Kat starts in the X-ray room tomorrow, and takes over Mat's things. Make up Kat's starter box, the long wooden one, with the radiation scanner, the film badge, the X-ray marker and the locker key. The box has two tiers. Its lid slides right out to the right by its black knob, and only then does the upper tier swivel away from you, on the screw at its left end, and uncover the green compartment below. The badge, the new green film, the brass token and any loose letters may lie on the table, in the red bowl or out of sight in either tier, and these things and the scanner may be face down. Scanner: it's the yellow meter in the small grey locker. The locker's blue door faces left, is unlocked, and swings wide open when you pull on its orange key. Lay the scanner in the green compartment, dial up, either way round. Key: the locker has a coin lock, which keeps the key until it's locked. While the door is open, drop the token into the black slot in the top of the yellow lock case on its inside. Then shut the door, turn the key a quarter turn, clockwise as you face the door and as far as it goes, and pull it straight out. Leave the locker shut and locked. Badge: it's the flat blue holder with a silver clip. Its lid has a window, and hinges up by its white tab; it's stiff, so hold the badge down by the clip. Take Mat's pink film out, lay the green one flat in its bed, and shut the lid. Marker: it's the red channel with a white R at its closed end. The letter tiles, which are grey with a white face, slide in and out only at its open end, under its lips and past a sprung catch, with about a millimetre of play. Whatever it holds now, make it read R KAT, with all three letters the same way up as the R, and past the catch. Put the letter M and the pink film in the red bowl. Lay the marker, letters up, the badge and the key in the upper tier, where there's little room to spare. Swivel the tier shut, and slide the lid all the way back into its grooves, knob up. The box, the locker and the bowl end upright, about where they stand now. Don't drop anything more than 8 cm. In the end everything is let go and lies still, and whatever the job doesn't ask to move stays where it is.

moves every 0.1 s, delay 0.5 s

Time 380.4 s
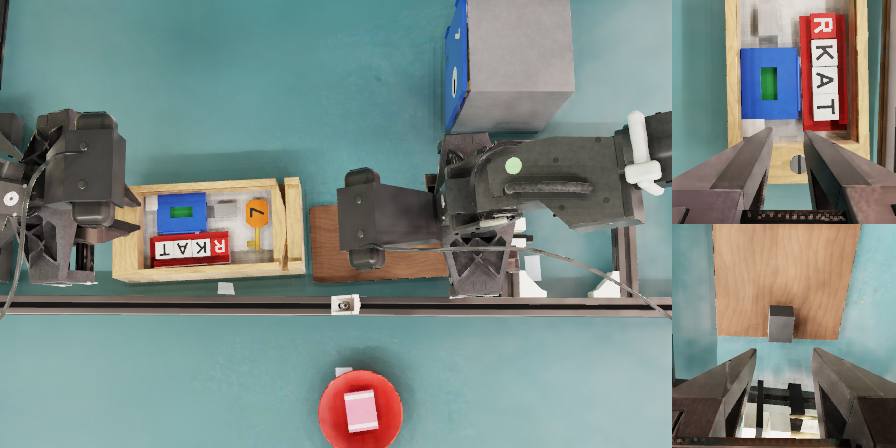C580 R526689281500600501494499600031 L444675283551586502502501400017

L492503504
L491503505
L493503503
L496504502
L498504501
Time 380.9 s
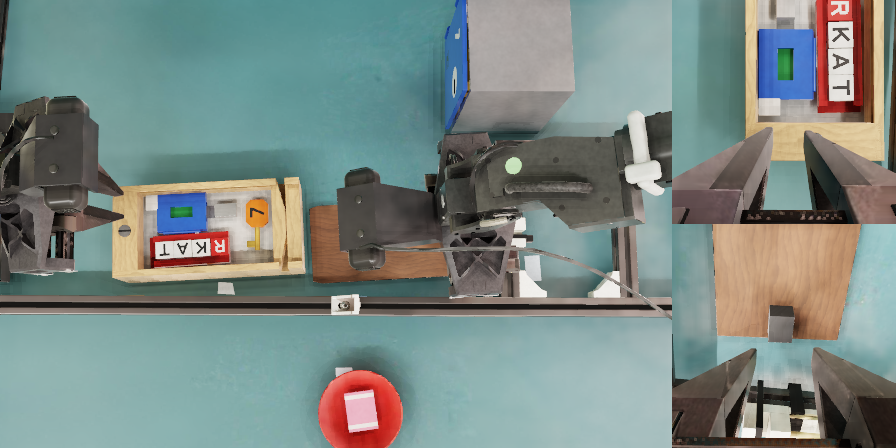C580 R526689281500600501494499600031 L441674285552585503504501400017

L499504500
L498505500
L499504500
L499504500
L500502500
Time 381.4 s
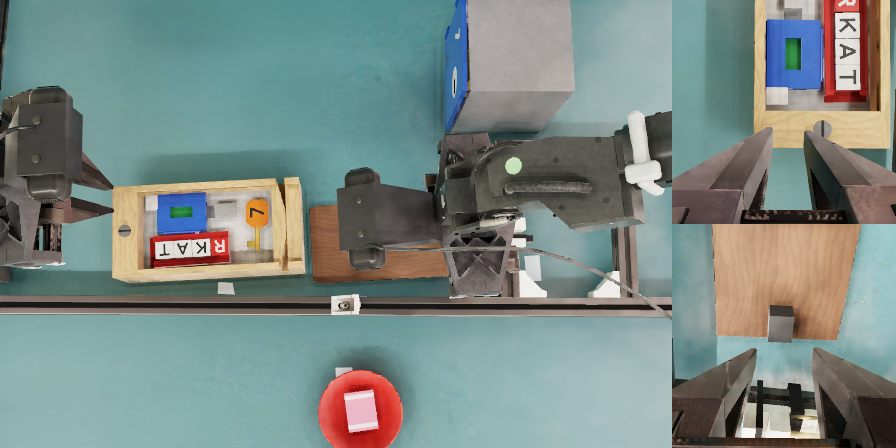C580 R526689281500600501494499600031 L439674287553585503504500400017

hold
hold
hold
hold
hold
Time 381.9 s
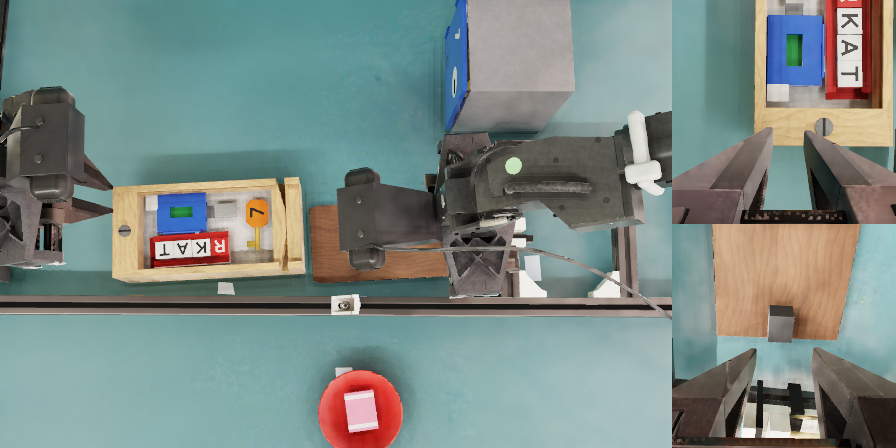C580 R526689281500600501494499600031 L439674287552586503505500400017

hold
R498509499 L499506500500500499491
R496516499500499500500 L499512500501500500491
R497516499 L499511500501500500495
R499517500 L499510499
R501517500 L499510498
R502517500 L499510498
R503514501 L500507498
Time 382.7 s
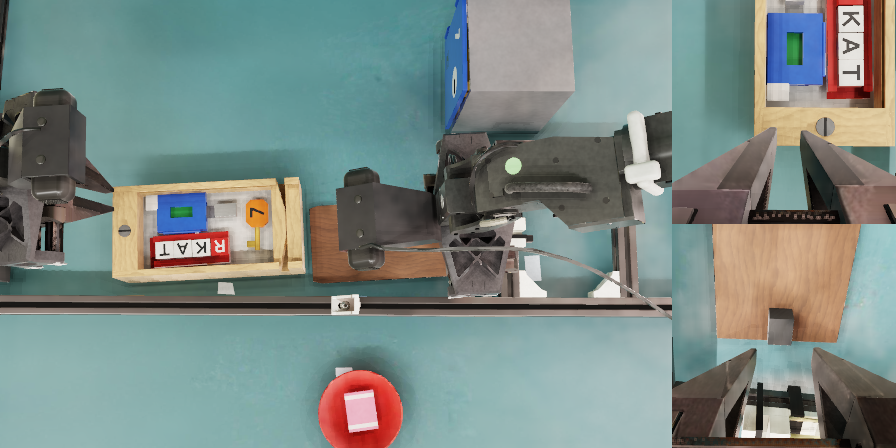C580 R525690281499600501494499600031 L438676287552585503505501400007

R504513500 L500506497
R503513500 L500507498
R503513500 L500506498
R504510500 L499506498
R504507500 L500504498
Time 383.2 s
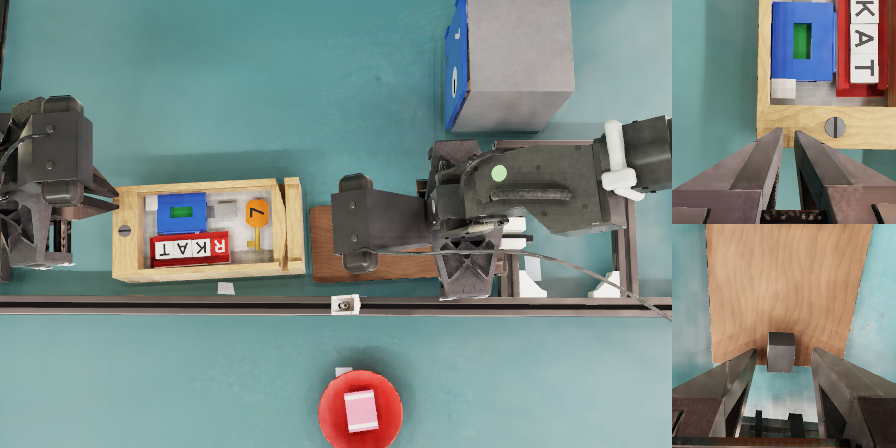C580 R524695281499600501494499600031 L438681287552585504505501400006

R503505500 L500505499
R503505500 L500505498
R503505500 L500503498
R503504500 L499502498
R502503500 L499501499
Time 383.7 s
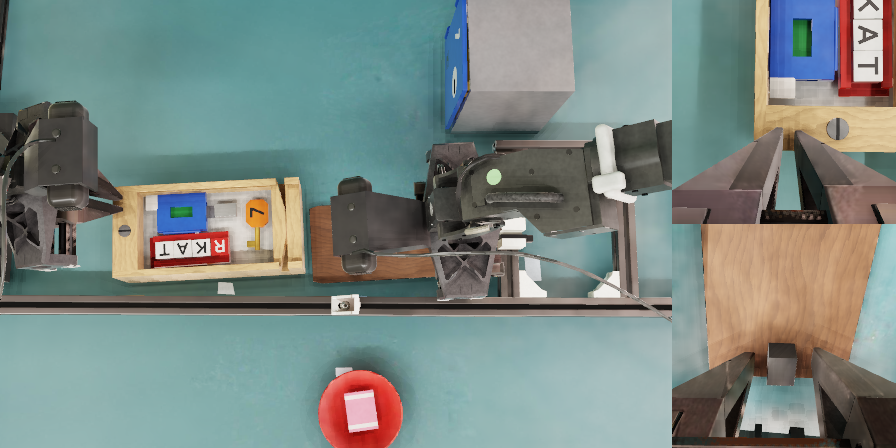C580 R524697281499600501494499600031 L438683287552585504506501400006

L499501498
L498502499
hold
L498501498
L498501499
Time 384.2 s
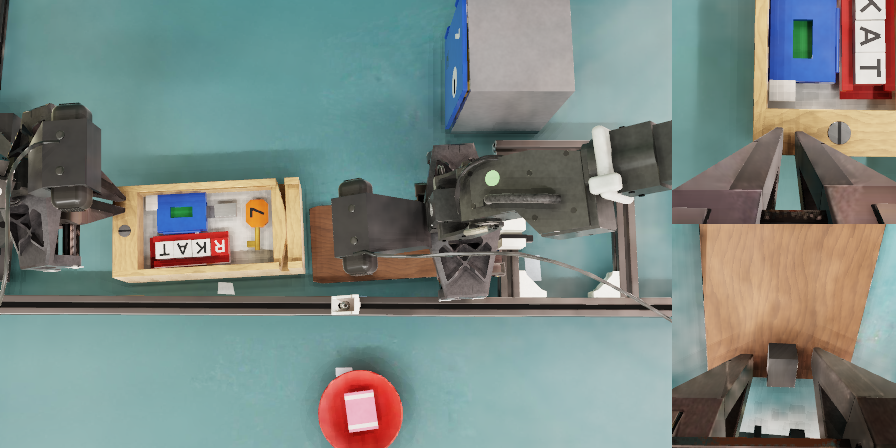C580 R524698281500600501493499600031 L439684287552585504505501400006

L498502499
L498501499
L498501499
hold
R499499500500499500469
R499499500500499500469
R500500500500500500483 L499501499
R500500500500500500486 L498502499
R500500500500500500486 L499501499
R500499500500500500486 L498502499
hold
